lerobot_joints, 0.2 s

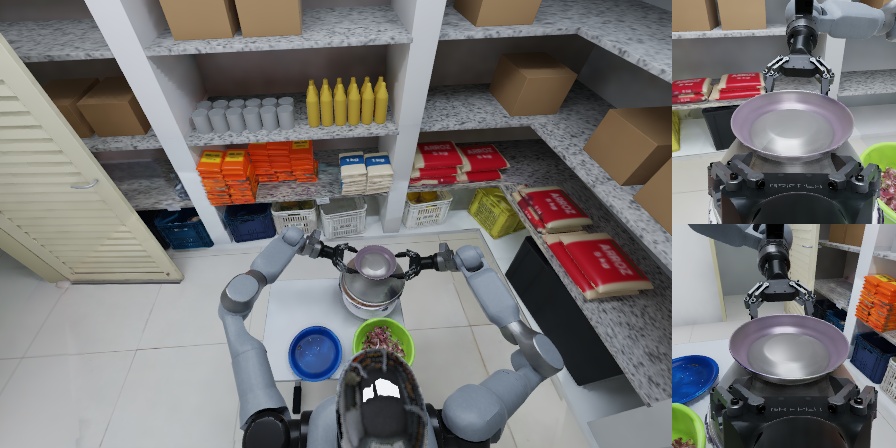R joints -12 36 -20 77 44 -16 -66, 575 -172 261, 25 87 -43, 96 -26 2, 91. L joints 153 66 -89 -48 -87 -11 70, 601 -51 259, -13 -90 -42, -99 15 -2, 93. Camera -92 57 1283, 66 -1 -75, -5 -100 -3
{"right_j1.pos": -11.6, "right_j2.pos": 35.5, "right_j3.pos": -19.8, "right_j4.pos": 77.1, "right_j5.pos": 44.0, "right_j6.pos": -15.5, "right_j7.pos": -66.1, "right_grip.pos": 90, "left_j1.pos": 153.3, "left_j2.pos": 65.9, "left_j3.pos": -89.3, "left_j4.pos": -48.4, "left_j5.pos": -87.4, "left_j6.pos": -11.0, "left_j7.pos": 69.7, "left_grip.pos": 92}

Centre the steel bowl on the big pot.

{"right_j1.pos": -11.8, "right_j2.pos": 35.6, "right_j3.pos": -19.7, "right_j4.pos": 78.0, "right_j5.pos": 44.3, "right_j6.pos": -15.8, "right_j7.pos": -65.4, "right_grip.pos": 90, "left_j1.pos": 152.1, "left_j2.pos": 65.8, "left_j3.pos": -86.8, "left_j4.pos": -49.0, "left_j5.pos": -89.5, "left_j6.pos": -12.1, "left_j7.pos": 69.9, "left_grip.pos": 91}
